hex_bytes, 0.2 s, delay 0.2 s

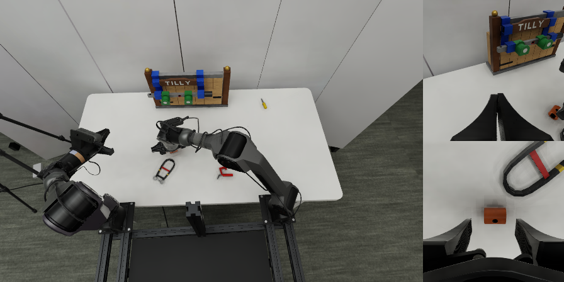R -172 878 437, -9 97 24, -94 0 -33, 59. L -390 707 416, 34 34 88, 93 0 -36, 0. Camera 936, 0 88 47, 100 0 0

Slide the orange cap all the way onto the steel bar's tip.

8057EE8DC80E80581D691800800800800800800FFF
